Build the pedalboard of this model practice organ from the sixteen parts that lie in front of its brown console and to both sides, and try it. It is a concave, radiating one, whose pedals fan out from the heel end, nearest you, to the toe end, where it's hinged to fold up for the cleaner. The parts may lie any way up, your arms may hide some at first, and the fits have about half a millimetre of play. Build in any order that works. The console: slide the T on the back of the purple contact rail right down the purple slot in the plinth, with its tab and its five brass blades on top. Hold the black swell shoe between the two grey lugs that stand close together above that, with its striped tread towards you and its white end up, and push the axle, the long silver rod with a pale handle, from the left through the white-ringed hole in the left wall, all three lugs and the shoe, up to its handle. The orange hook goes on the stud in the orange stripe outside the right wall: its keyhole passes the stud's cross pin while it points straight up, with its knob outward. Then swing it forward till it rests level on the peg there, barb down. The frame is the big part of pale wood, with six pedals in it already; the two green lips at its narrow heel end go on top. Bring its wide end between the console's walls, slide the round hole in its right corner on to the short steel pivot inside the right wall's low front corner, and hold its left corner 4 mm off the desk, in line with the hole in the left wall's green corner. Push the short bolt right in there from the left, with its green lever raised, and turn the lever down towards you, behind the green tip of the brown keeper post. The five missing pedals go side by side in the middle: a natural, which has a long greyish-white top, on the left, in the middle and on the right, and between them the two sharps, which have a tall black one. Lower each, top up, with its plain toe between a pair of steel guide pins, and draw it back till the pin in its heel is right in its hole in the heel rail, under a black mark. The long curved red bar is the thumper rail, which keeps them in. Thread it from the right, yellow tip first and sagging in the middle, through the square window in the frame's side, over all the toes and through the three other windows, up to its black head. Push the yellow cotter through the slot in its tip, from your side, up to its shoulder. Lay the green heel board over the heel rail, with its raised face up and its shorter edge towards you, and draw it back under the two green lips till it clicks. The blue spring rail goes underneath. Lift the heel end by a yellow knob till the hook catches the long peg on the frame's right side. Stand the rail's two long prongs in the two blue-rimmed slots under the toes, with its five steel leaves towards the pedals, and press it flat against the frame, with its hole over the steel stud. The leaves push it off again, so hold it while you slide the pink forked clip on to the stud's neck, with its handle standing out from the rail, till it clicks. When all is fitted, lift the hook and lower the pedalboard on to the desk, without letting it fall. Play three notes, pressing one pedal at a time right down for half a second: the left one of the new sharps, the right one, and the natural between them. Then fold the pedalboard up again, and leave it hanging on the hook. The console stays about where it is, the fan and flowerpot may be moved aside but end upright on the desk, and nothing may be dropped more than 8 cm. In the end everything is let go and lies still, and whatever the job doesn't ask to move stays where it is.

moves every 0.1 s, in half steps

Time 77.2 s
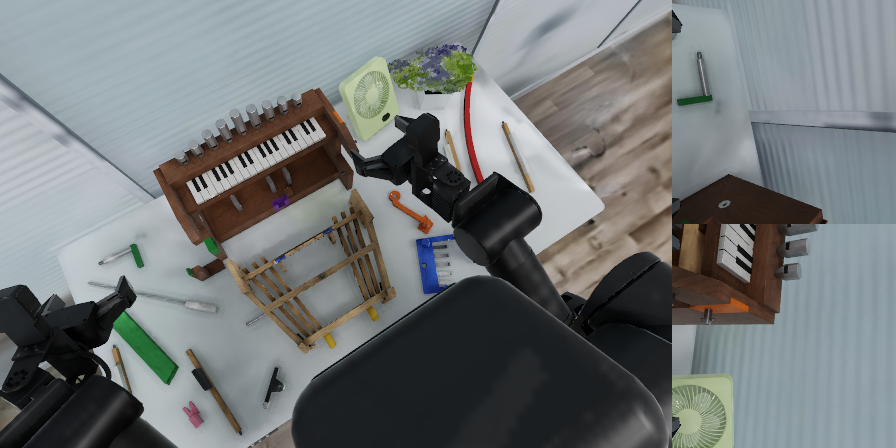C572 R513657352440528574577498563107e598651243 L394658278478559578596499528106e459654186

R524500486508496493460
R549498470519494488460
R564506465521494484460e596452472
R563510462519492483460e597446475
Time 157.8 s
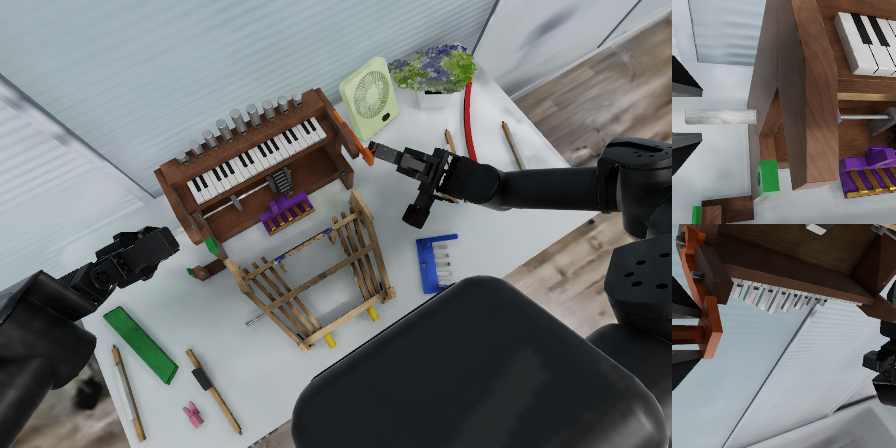C572 R517654340413451506537428441026e614620301 L411676300510581557546547425029e403592191

R543510513500498500509 L537498459499500497506
R555516520499500497506 L550498453497500498500
R556516523 L554498455495502497500
R540488514485494494500 L557494464495502497500
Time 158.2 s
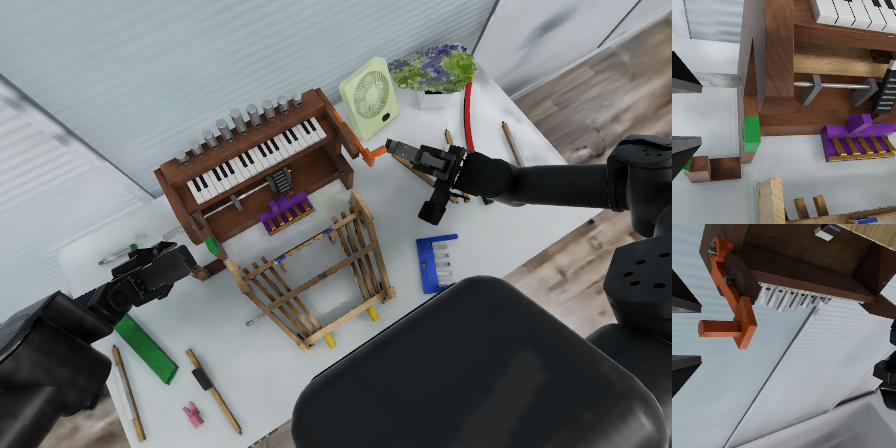C572 R526656343413452506537426443033e617617301 L420675292511583555546545424033e403591186

R524460507472488489500 L558494466495500497500
R517440503470486488500 L566492473495500497500
R517442498470486488500 L565494475493500496500
R517446494472486489500 L566492480493502496500
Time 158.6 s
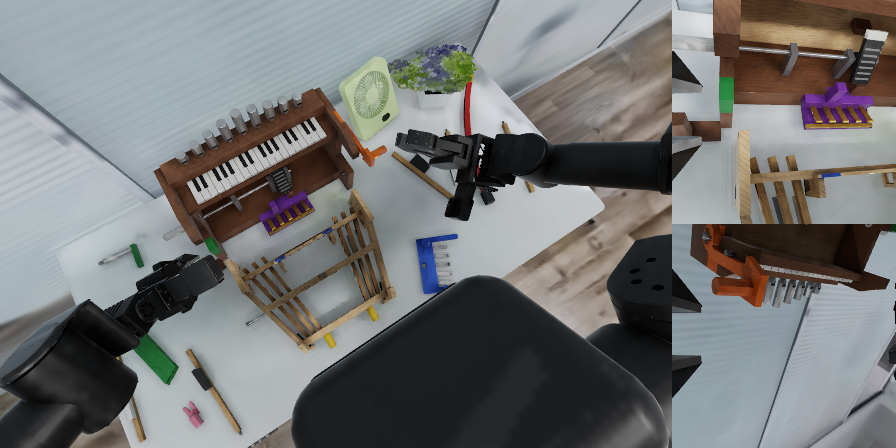C572 R530646342408462506534412466033e625605301 L433674285513585551548539422033e403591185

R514450492471486490500 L566492485493502496500e502514513
R511454488469486489500 L570492487493502496500e501518519
R512458484470484488500 L576496484492500493500
R513464482470484488500 L576496488493502496500
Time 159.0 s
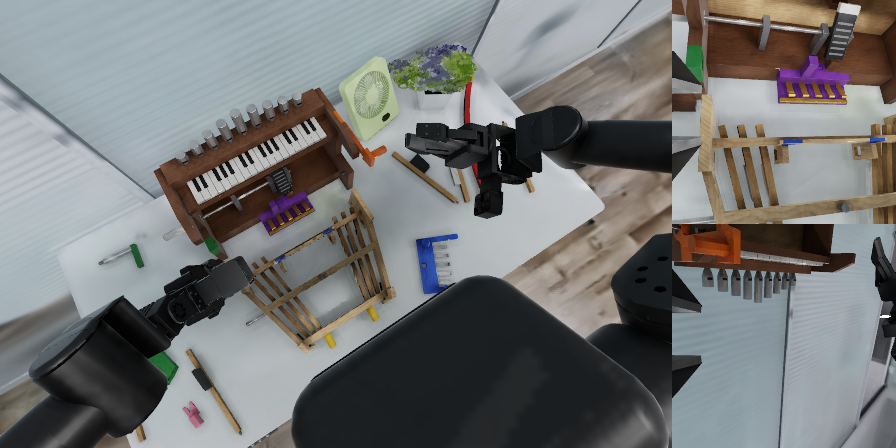C572 R532639338404472503528404493033e630595300 L446673282514588546549534420033e403593189

R510466483469486489500 L571494492493502496500
R510470478469486489500 L573496493491502495500
R509474475471486490500 L572496495491502495500
R508480474471486490500 L574496499491502495500
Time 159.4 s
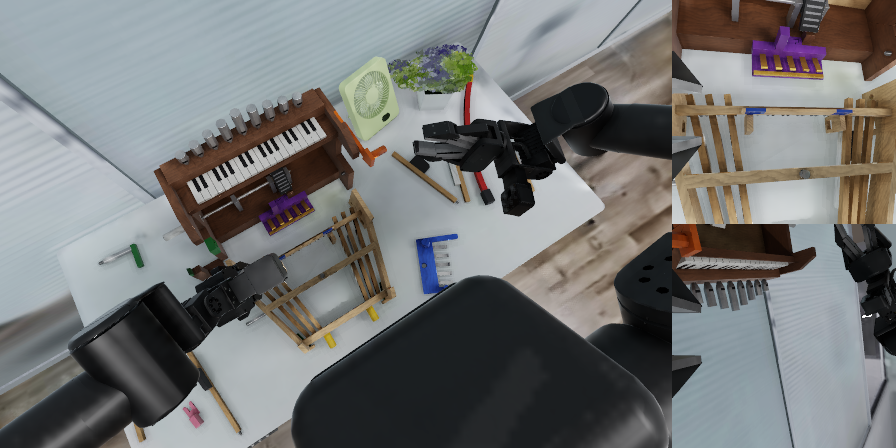C572 R534634332402480498519404519033e632589298 L460672281517590540550527418033e404597199

R507484472469486489500 L573498500491502495500
R507490472470486488500 L575500501492502493500
R507494472470486488500 L574502503492502493500e527546557
R507498472469486489500 L573506505491500495500
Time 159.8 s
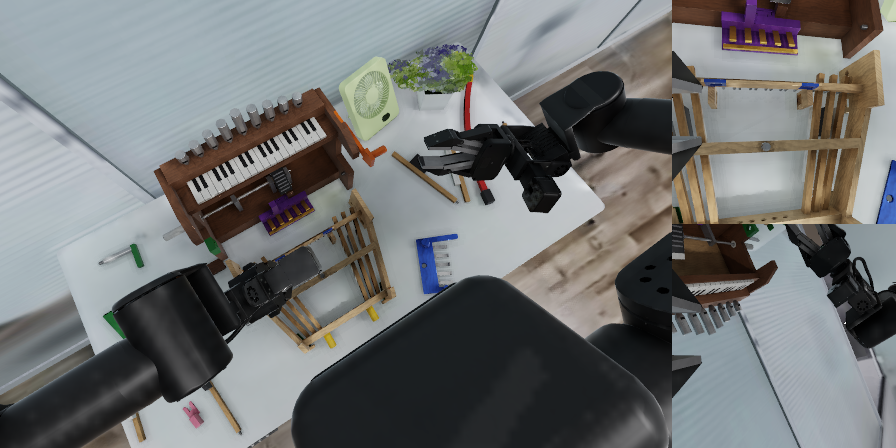C572 R535632325401487491507410542033e633588298 L474672281520592534551520416033e409604211

R508502470467486488500 L575508506490500494500
R506508469468486487500 L575512510491502492500
R505514466467486488500 L571516513492500493500
R504518468467486488500 L566528514490500494500e536514557
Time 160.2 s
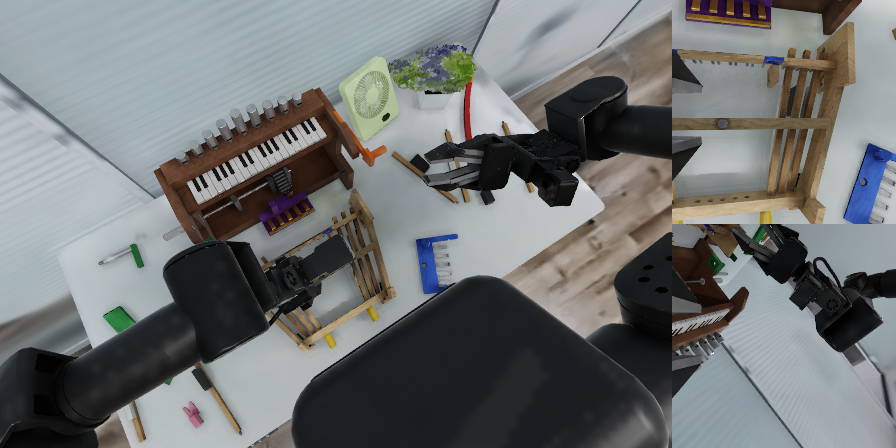C572 R535633318402493482494422563033e633589298 L488675282524593528552512415033e417612223

R504522468467486488500 L561534519490500494500e533500556
R504524468467486488500 L532544529
R504530468467486488500 L523552532497500498500
R504534472467486488500 L511536513
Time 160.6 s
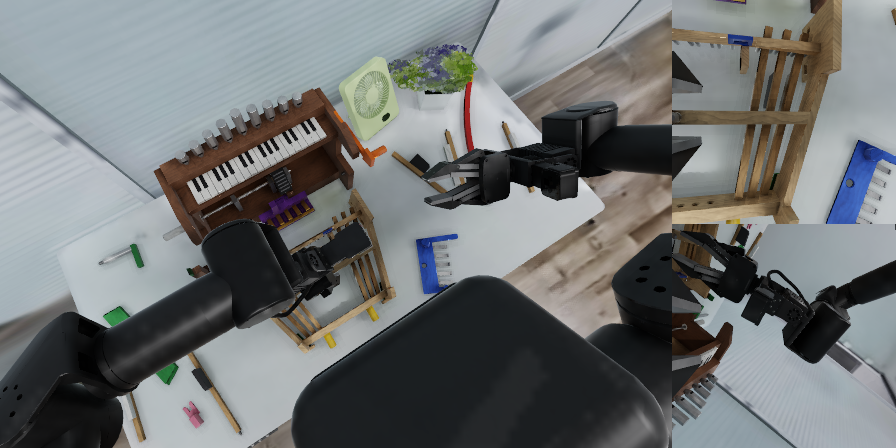C572 R536638311404496472479441578033e632594298 L495684288525594524552508415033e422613231

R502538471467486488500 L503512502
R501540473467486488500 Le494480510
R503544474467484488500 Le494474510
R503548479468484487500e492538493 L495500504
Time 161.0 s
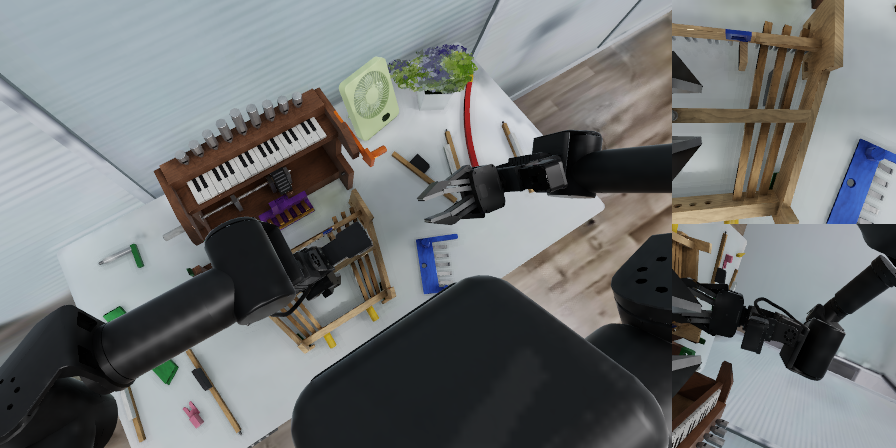C572 R536645306407496463467460586033e629599299 L495685288526594524552507415033e422611232

R500550479468486487500e491540492
R500550484467490488500
R501548489474490490500
R501540494480492491500 Le496484507
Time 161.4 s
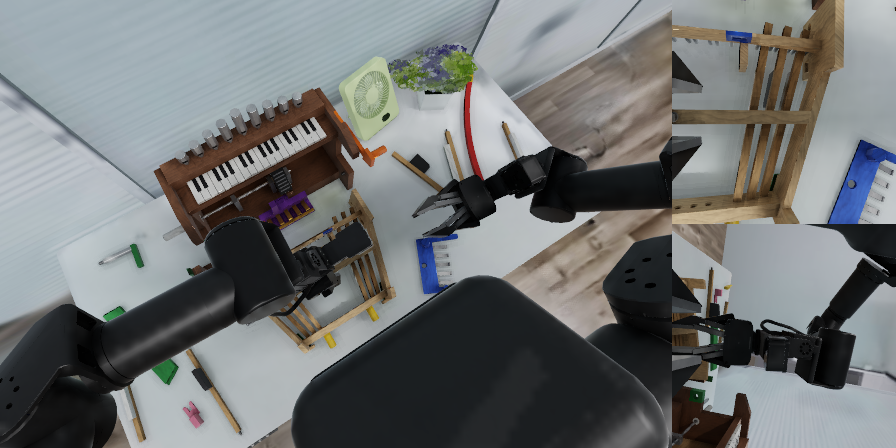C572 R537656302411495454455484588033e627607298 L495685288526594524552507415033e422610232

R499532497485494494500 Le496482507
R500524500489494496500 L495500504
R499520502490496497500
R499518502493498496500
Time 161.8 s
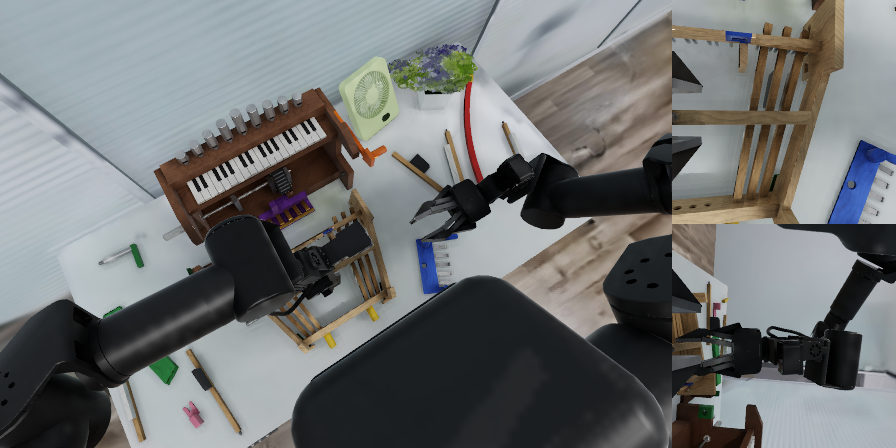C572 R537660301413493451451493587033e625610298 L495685288525594524552508415033e421608233

R499516502493498496500
R501516503493498496500
R501516503495498497500 Le497488505
R501514503495498497500 Le497486505
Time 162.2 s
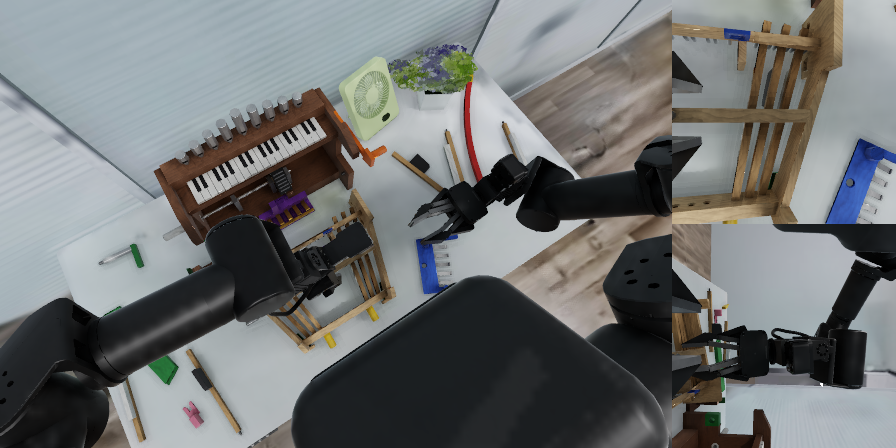C572 R537663301414493449449498586033e623612298 L495685288526594524552507415033e421607234

R501510503
R501504503
hold
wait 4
L503520499
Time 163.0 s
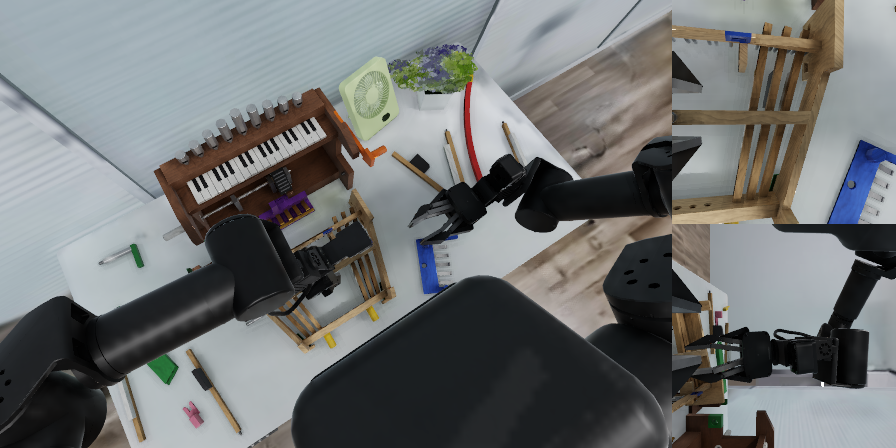C572 R537664301414493449449500586033e623613298 L495685288525594525552508415033e421607234

L506536501498502499500
L507532495
L504526498
L504526500
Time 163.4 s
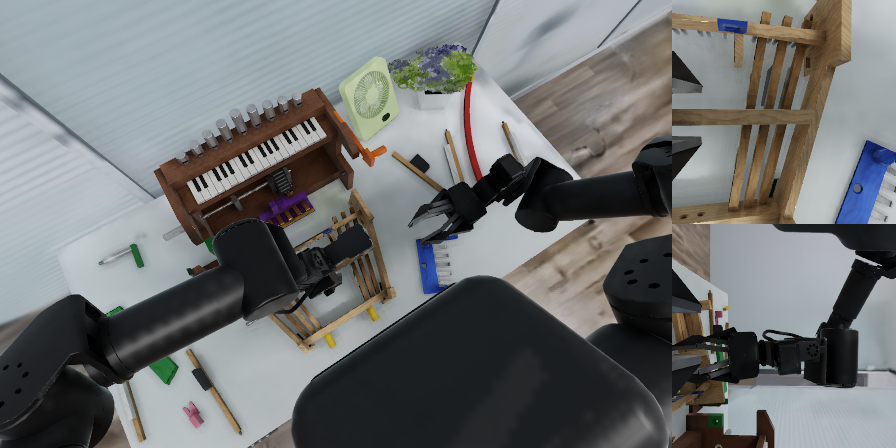C572 R537664301414493449449500586033e623613298 L496690289526594524551507415033e422608234

L505526499
L505518499
L503514499
L503514499
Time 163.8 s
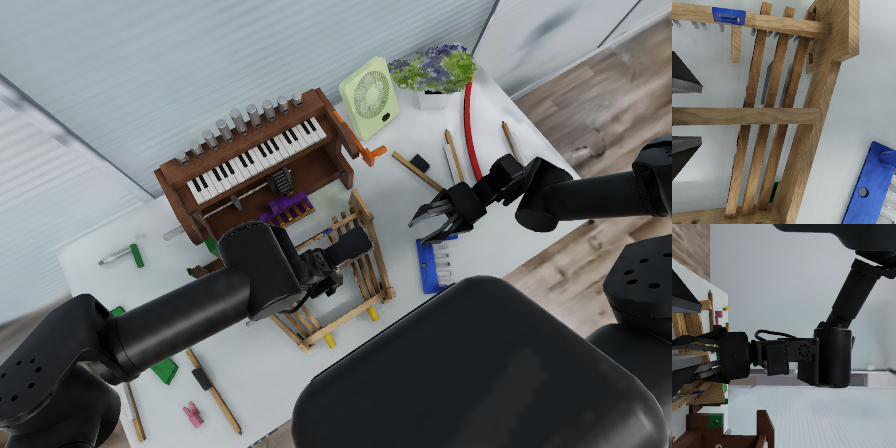C572 R537664301414493449449500586033e623613298 L496694289526594524552507415033e423610235

L503516499
L503516499
L503514499
L504510498
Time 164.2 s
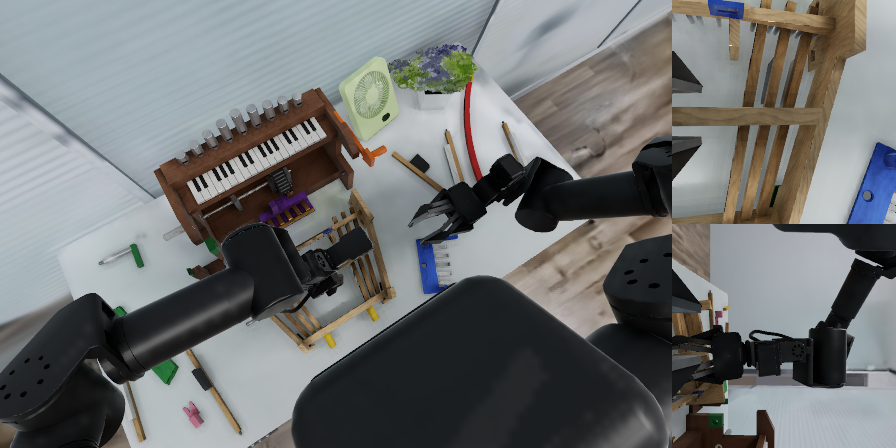C572 R537664301414493449449500586033e623613298 L497697290526594523552507415033e424611235

L504506498e501510494
hold
hold
hold
